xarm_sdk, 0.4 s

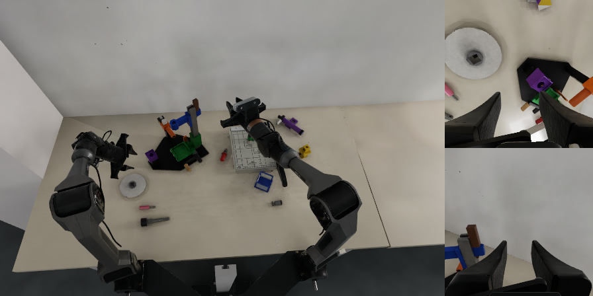R 484 -71 292, 90 41 -16, 42 -91 -1, 30. L 385 321 105, 23 -32 -92, 93 -21 31, 48. Camera -130 5 992, 53 -3 -85, -6 -100 0
right.set_servo_cartesian([484.4, -71.5, 291.8, -177.6, -80.8, 22.3])
right.set_gripper_position(254)
left.set_servo_cartesian([384.6, 320.8, 105.1, 161.6, 14.4, 72.8])
left.set_gripper_position(406)

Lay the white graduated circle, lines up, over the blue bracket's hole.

right.set_servo_cartesian([483.2, -74.3, 296.0, -178.0, -80.6, 22.5])
right.set_gripper_position(256)
left.set_servo_cartesian([359.8, 342.7, 65.5, 170.9, 20.7, 89.2])
left.set_gripper_position(411)
